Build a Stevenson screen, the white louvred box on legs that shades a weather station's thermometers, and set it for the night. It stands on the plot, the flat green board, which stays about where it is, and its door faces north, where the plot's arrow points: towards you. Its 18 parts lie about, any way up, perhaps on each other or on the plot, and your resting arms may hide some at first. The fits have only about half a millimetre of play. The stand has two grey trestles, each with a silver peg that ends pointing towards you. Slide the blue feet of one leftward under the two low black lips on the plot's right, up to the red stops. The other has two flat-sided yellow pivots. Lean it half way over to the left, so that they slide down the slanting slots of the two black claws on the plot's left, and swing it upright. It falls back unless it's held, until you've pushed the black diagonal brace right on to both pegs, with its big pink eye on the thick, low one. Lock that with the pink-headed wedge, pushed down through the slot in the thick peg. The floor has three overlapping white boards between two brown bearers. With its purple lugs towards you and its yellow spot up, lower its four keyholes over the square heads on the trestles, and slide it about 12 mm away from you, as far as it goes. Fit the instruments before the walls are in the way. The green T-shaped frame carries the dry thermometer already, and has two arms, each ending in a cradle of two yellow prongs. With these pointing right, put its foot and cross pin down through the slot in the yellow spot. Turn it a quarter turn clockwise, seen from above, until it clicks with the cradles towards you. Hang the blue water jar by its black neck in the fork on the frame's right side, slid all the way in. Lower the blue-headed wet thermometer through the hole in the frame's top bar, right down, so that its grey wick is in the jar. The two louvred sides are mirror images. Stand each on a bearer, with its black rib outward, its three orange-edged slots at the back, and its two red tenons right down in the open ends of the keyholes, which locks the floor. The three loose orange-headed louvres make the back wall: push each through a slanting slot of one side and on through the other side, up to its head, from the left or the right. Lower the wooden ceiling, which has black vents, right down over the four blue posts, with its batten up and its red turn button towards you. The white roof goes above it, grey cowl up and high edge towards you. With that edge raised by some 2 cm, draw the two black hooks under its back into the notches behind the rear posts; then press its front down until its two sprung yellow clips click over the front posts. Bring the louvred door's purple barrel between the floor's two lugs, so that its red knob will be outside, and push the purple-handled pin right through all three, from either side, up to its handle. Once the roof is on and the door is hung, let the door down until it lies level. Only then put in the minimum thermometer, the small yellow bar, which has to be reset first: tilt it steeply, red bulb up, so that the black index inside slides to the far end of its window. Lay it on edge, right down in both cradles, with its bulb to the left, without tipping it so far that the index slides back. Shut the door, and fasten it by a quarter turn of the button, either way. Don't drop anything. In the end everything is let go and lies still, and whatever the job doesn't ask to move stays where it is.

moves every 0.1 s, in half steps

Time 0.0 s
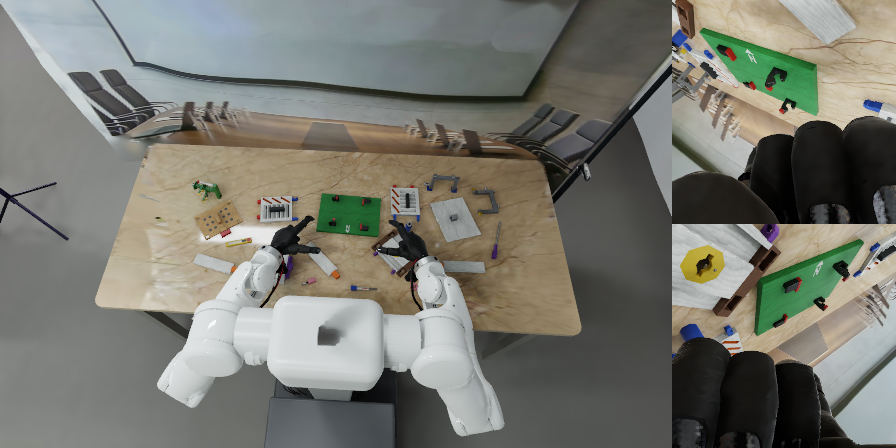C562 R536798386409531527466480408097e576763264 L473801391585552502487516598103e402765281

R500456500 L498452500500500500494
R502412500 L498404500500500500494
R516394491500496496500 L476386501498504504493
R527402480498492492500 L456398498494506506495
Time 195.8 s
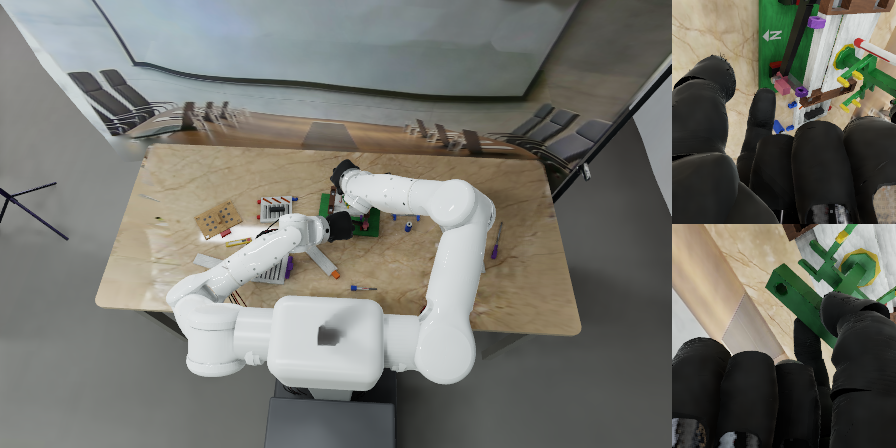C562 R504779430501600498526498403013e560685355 L495788391490599510582503557024e402755328

R494500500498530502492
R496500500500532502492
R496500500500532500492
R494500500500526500492
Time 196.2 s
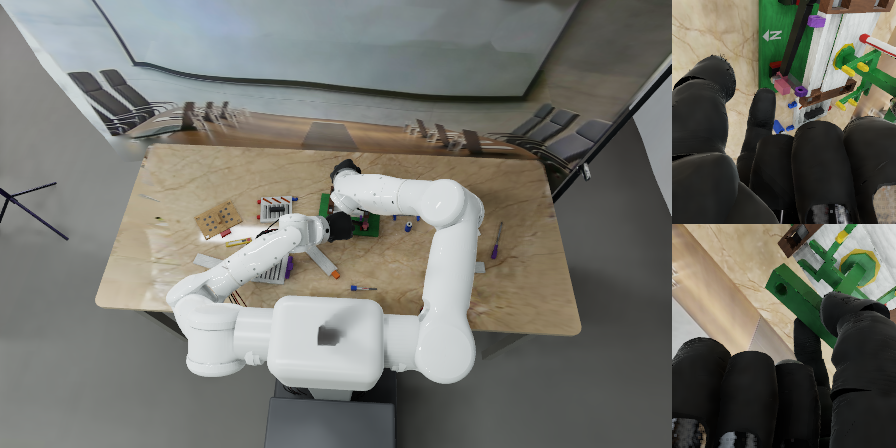C562 R504779430500600498506498400013e556686356 L495788391490599510582503557024e402755328

R496500500500522502492
R496500500500518502492
R496500502500516500492
R496500502500514500492
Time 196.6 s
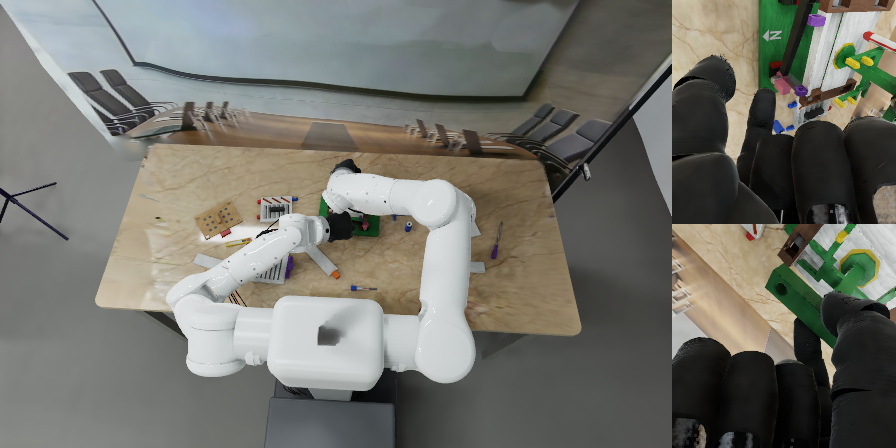C562 R504779430500600498490498400013e552688357 L495788391490599510582503557024e402755328

R498500500500514502492
R498500500500508502492
hold
hold
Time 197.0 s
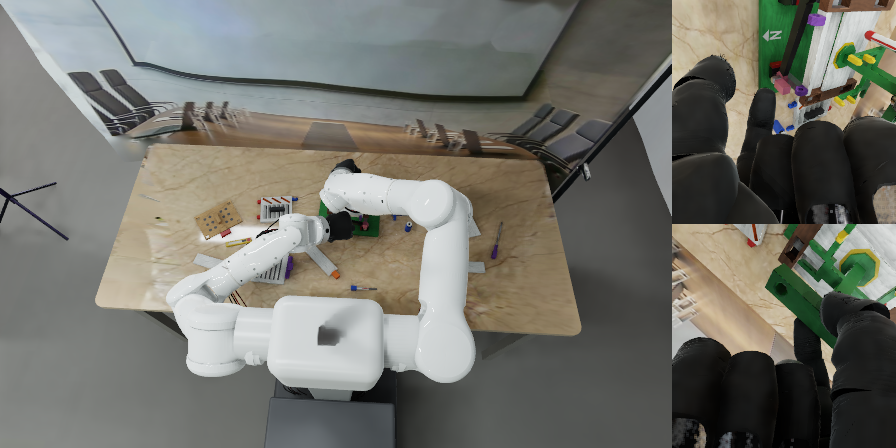C562 R504779430500600498486498401013e551688357 L495788391490599510582503557024e402755328

hold
R498500500500504500492
R498502500500508500492
R498502498500510500492
R498502498502510498492
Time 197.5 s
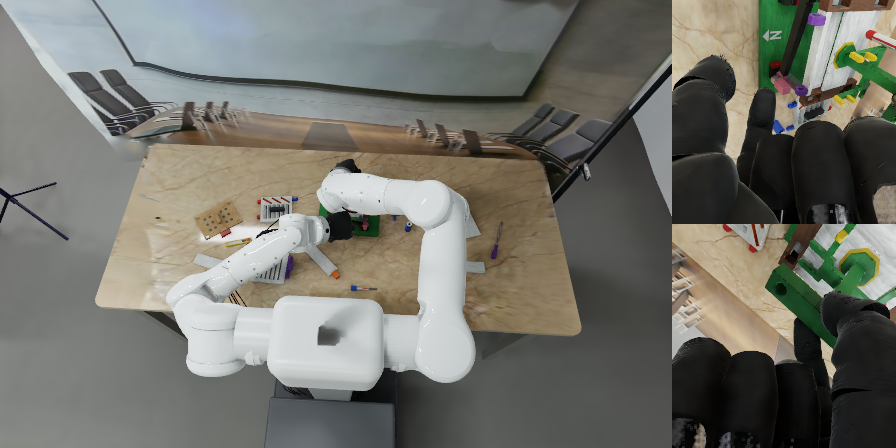C562 R504779430500600499481499402013e549689357 L495788391490599510582503557024e402755328

R498502498502508498492
R500502498500508498492
hold
hold
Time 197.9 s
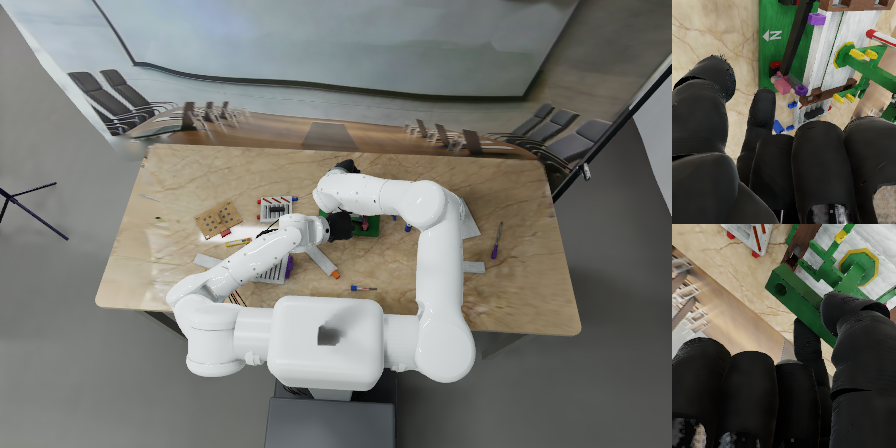C562 R504779430501600499476500403013e547689358 L495788391490599510582503557024e402755328

hold
hold
R504500498500502500514
R508498498500502500505
R510496497500500500513
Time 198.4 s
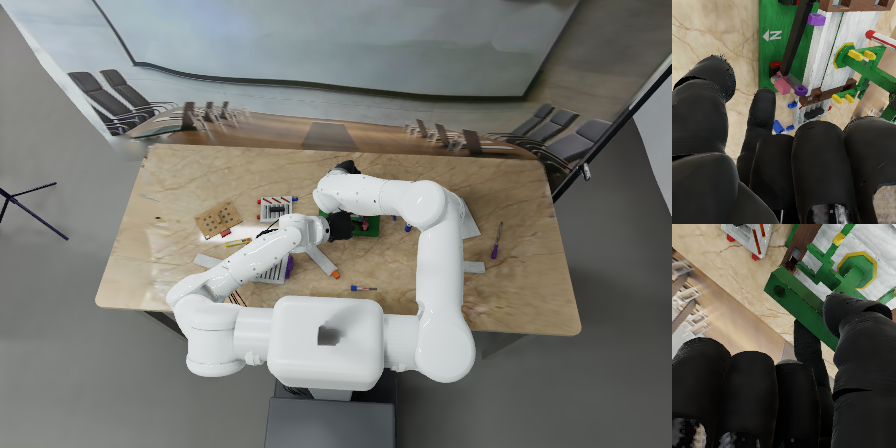C562 R504780429501600499475499403016e547689357 L495788391490599510582503557024e402755328

R512492499500500500511
R508490502502500500505
R504492502
R502494504
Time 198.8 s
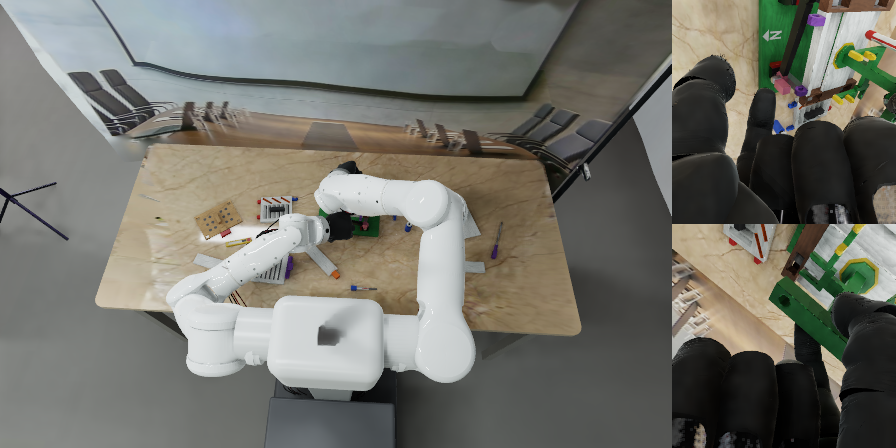C562 R505779429501600499475499403022e548689357 L495788391490599510582503557024e402755328

R500494506
R500494506
R502494506
R500494504
R500494504
R500494504
R500494504
R500494504
R500496504
hold
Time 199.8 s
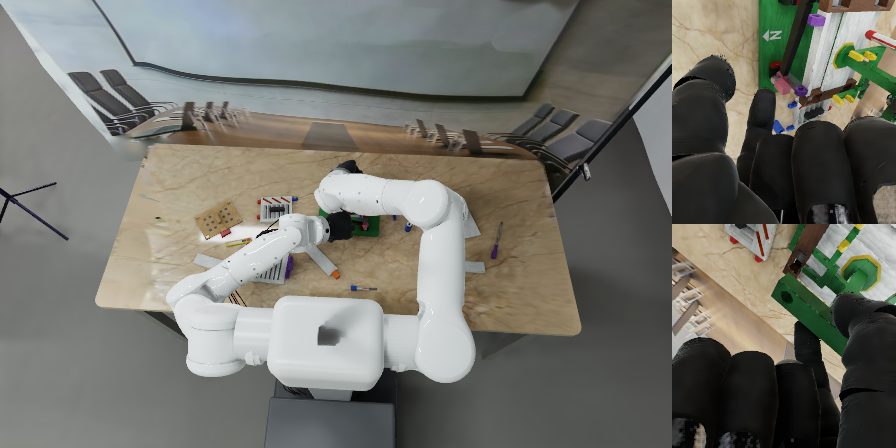C562 R505779429501600499475500403022e548688357 L495788391490599510582503557024e402755328

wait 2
R502468502 L484496497495492490500
R502438502 L468490496489486481500
R502450502 L466496500491490488500
R516458495499498512500 L462494500491488488500
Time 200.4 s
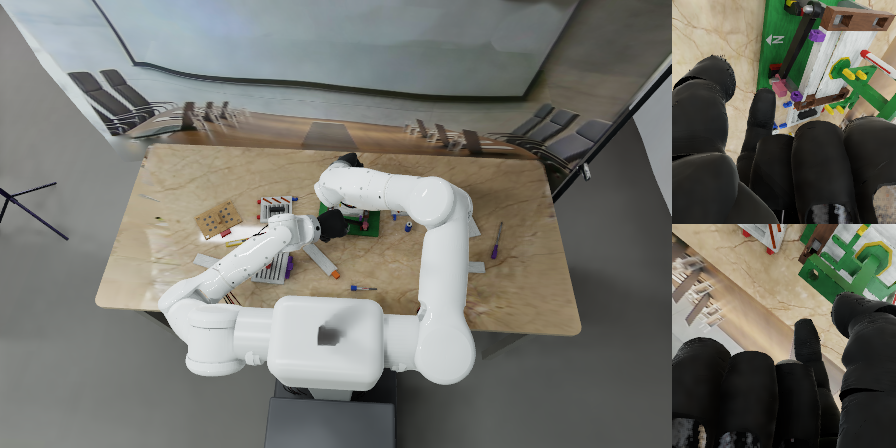C562 R506770429500600500476500403022e552682355 L491786390500600503578498562024e396754323

R533454484495496522500 L460488494489484481500
R549444485500498530500 L444490497489480479500
R551454479500496532500 L440492495489482481500
R535474482499498522500 L456496498493488490500
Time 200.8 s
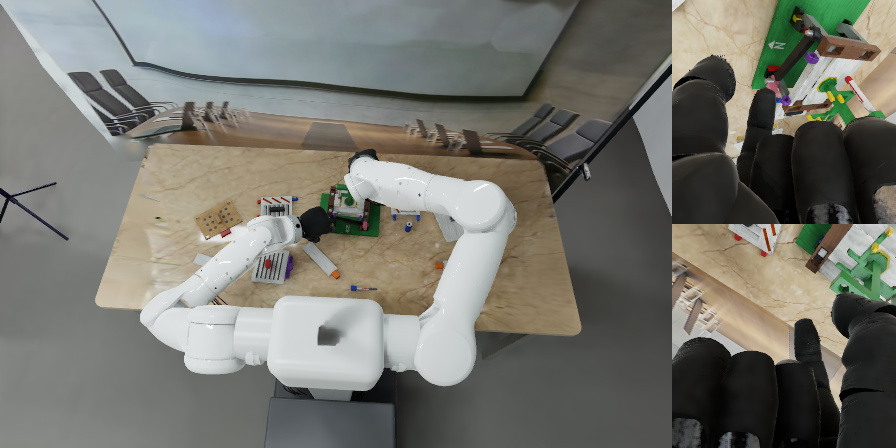C562 R516761426481598498478494403022e572679348 L482784389514599496570493571024e388751315

R533482484501502522500 L452494499493486488500
R539484480502502528500 L444486493491482480500
R555490479502508532505 L422488496491476484500
R551494477504508532505 L421488492493476484500
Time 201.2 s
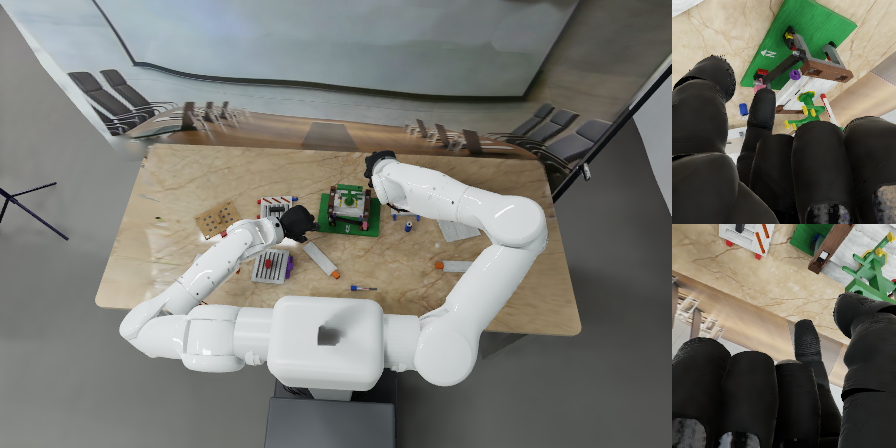C562 R523758424465594501477493403024e586681341 L473781389526596493560489579024e381747308

R547500477506510528500 L421488490495478486500
R543504478505512526500 L421490488493480488500
R531504482503508520500 L435492492496486492500
R531504484503510518500 L435492492498486496500
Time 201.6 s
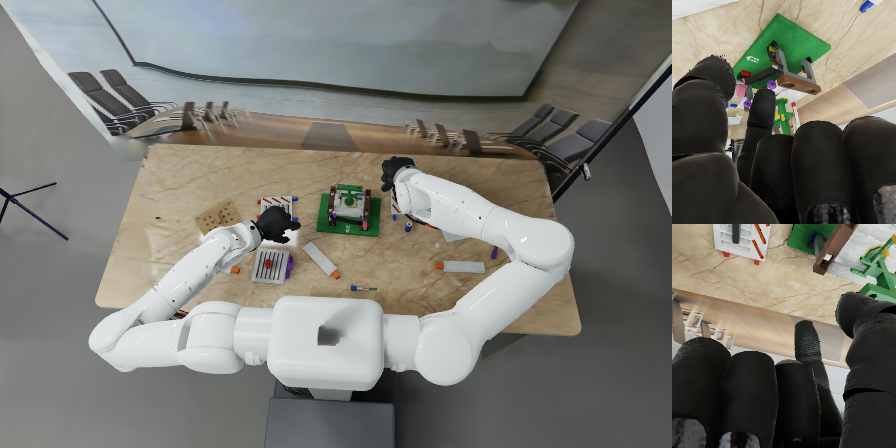C562 R533758420448585509471492405026e600688330 L458777387539592495546486588024e371733297

R531502484505512518500 L431486488498482494500
R533504482505512516500 L429488486498484496500
R531504484505512516500 L431490482498486498500
R531504484505514516500 L431490482498486498500e506504422
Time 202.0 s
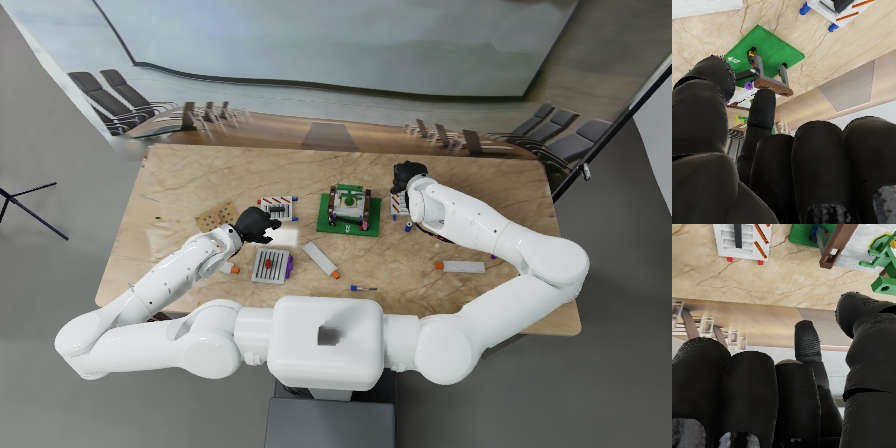C562 R540758417439577518463493407026e606693322 L445773385543590499535484592024e366718290

R531504484507516514500 L429486480498484496500e522548399
R529506484507516514500 L427478486502480496500
R529510484505516512500 L431472486504484498500
R529512484505516512500 L431472484504486498500
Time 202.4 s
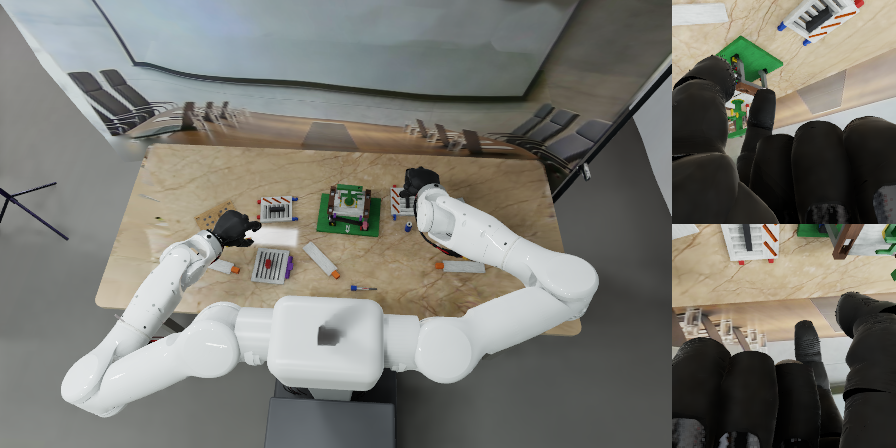C562 R547759415435570529453494412026e610698315 L431769381545589504525483595024e371726273

R531522484509518512505 L456484492502490498500
R535536482509520512505 L484494499
R531558480505518510500
R525570485504516508500
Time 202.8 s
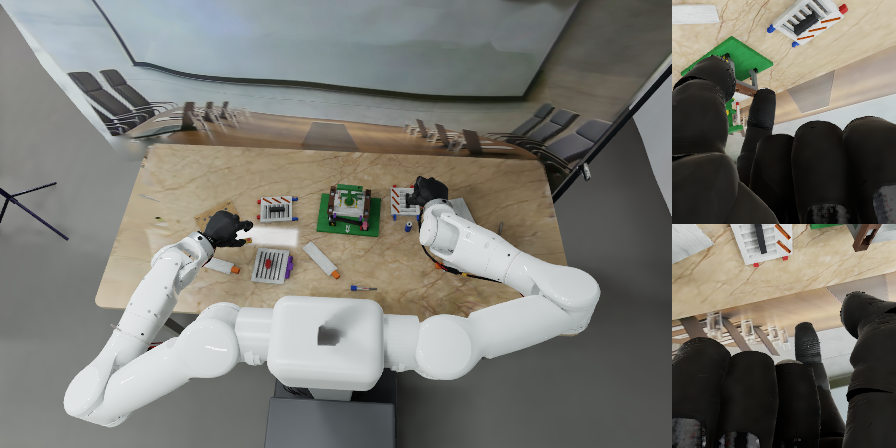C562 R553764412435564542443496418030e612702311 L427767381545589506522482596024e373727268

R519564487502512506500
R515568489500510502500
R512572491502510502500
R511580489500510502500
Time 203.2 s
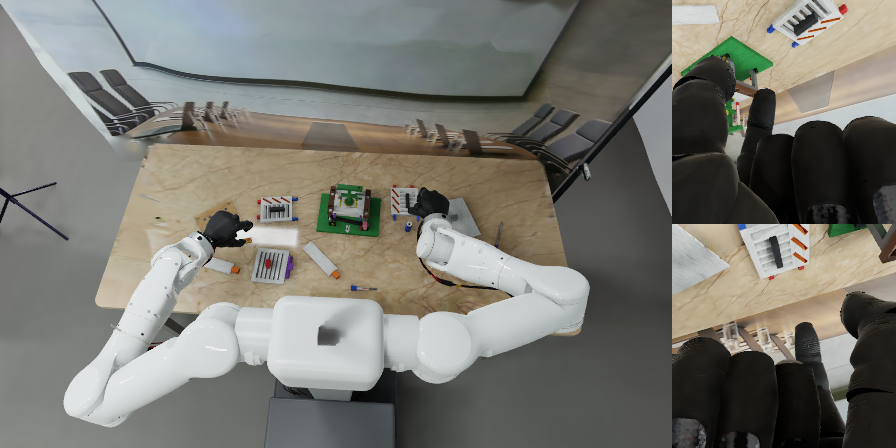C562 R557779411438560550436497423030e611708314 L427767381545589506522482596024e373727268

R510558491498506500500e491514521
R508556492500506500500e489516523
R512564493504508500500
R513582487500510500500
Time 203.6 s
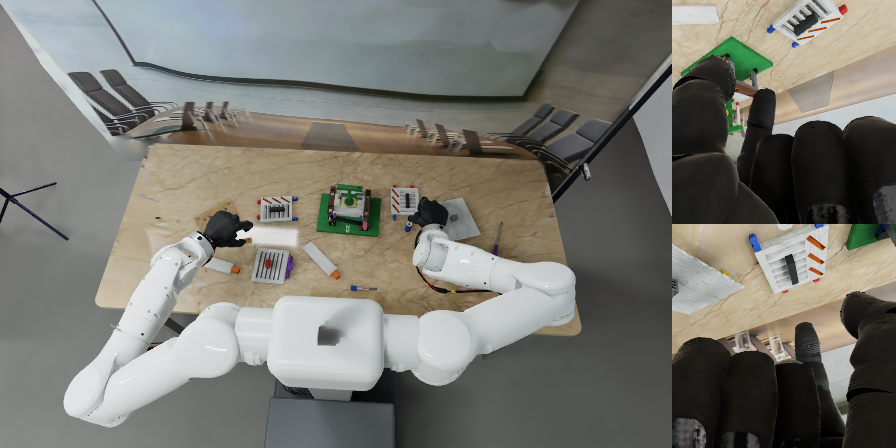C562 R559790410441559555431499427030e608712318 L427767381545589506522482596024e373727268

R509558489498506500500
R508554494500506500500
R512562495504508502500
R509574489502508502500
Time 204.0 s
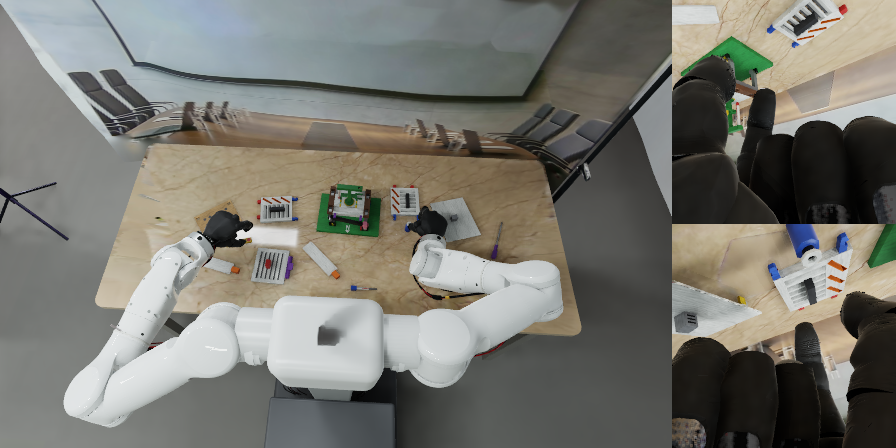C562 R561802409443557559428500431030e605719322 L427767381545589506522482596024e373727268

R510554491500508500500
R506544496500506500500
R506540498502506500500
R506540494
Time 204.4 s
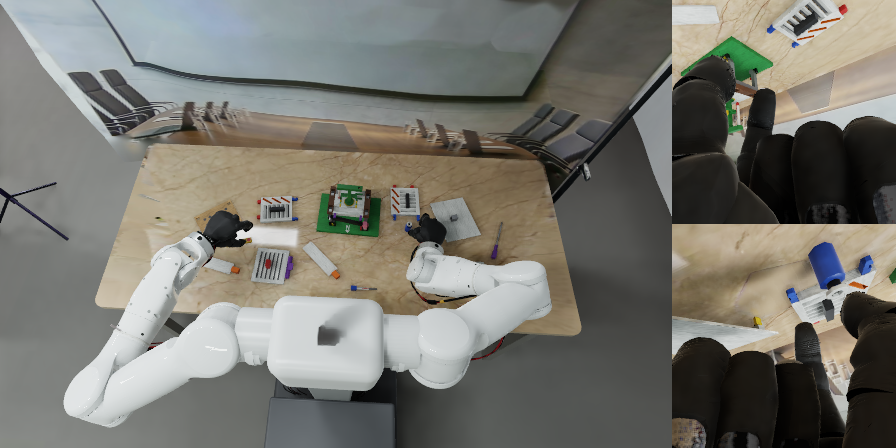C562 R563811408446557562425500434030e602724324 L427767381545589506522482596024e373727268

R504532496500504502500
R504524498
R502520498
R502518498500502500500
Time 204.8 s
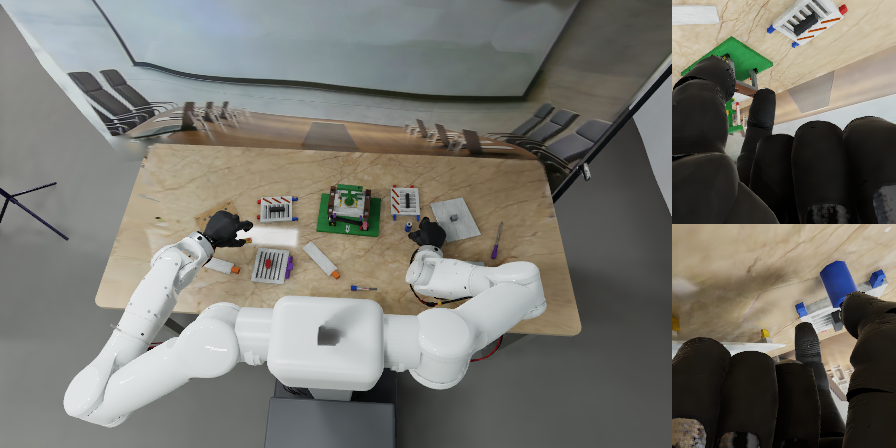C562 R564816408447556563424500436030e600727325 L427767381545589506522482596024e373727268

R502518498
R502518498502504500500
R502516498
R500512496
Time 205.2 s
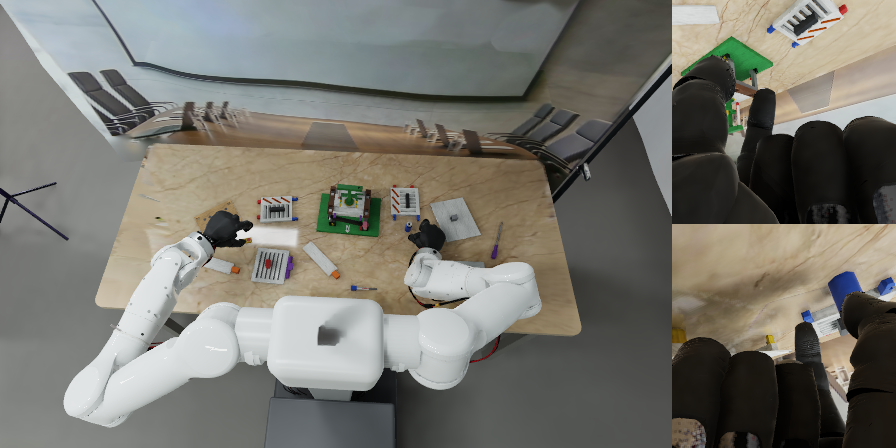C562 R564818408448556565422501437030e599730326 L427767381545589506522482596024e373727268

R500506498
hold
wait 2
R485518517
R472532536
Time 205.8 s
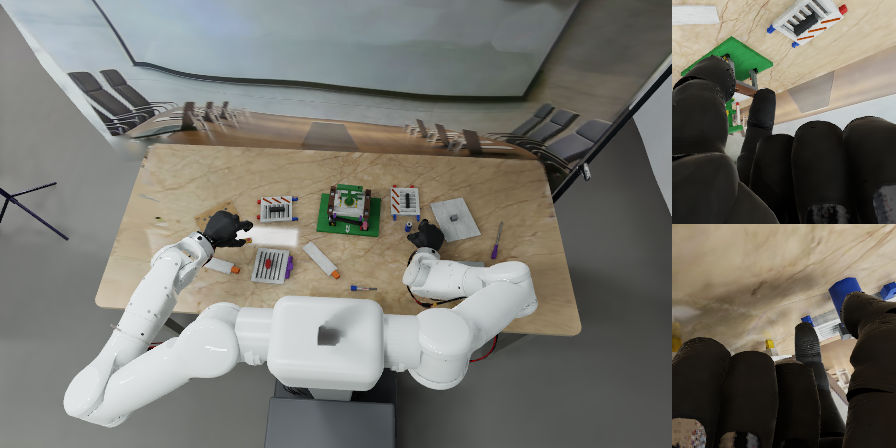C562 R562821410448555565422501437030e597732327 L427767381545589506522482596024e373727268

R472530532
R485522521
R493510512
R492502508
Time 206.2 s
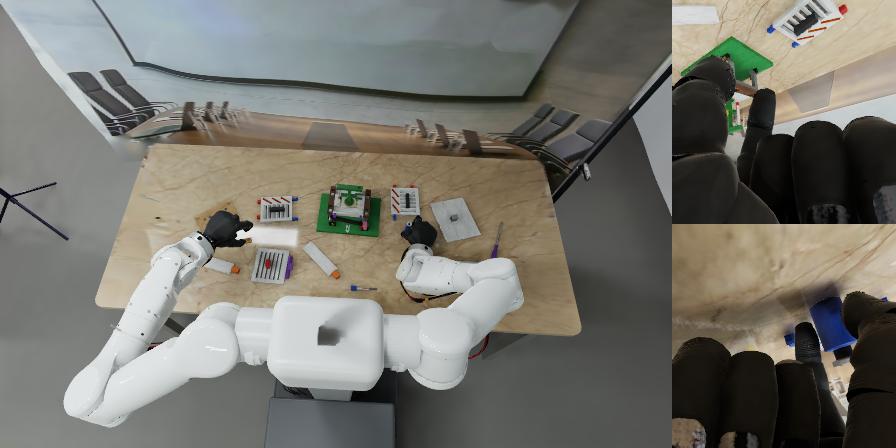C562 R559824414448555565422501437030e592735331 L427767381545589506522482596024e373727268

R494496508498500502492
R494494508498500500492
R496492508500500500474
R496496504500500500477
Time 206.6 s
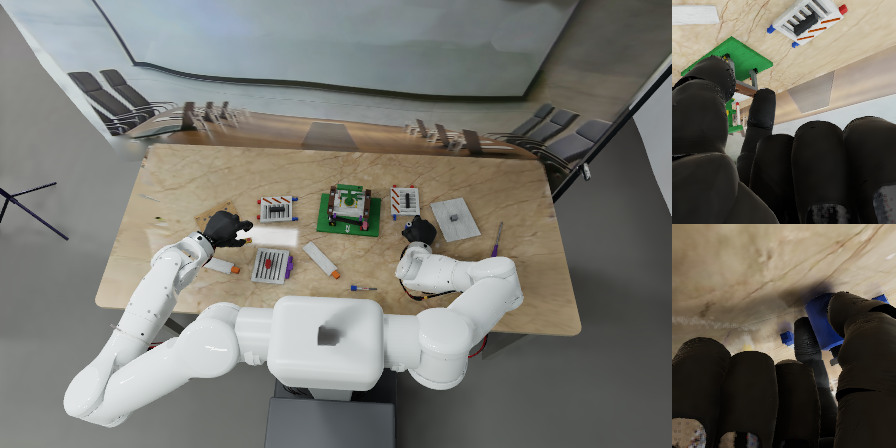C562 R559824415448556565422501437019e592735331 L427767381545589506522482596024e373727268

R496498502500500500486
R496498502500500502486
R498498502500500502486
R500482500
